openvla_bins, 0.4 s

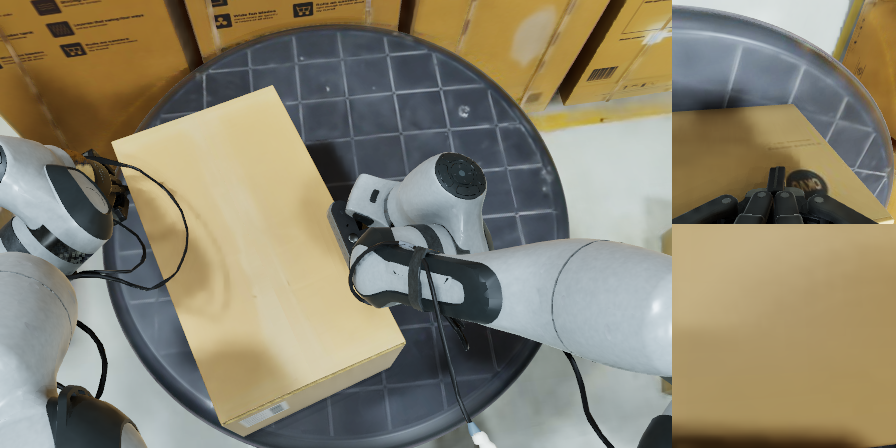R 36 51 1092, -34 32 89, -38 -91 18, 0. L -355 -55 1069, 13 3 99, -45 -89 8, 0. Camera 1164, 0 -38 -93

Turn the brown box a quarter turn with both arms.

131 137 120 127 135 147 0 141 109 134 129 136 147 0
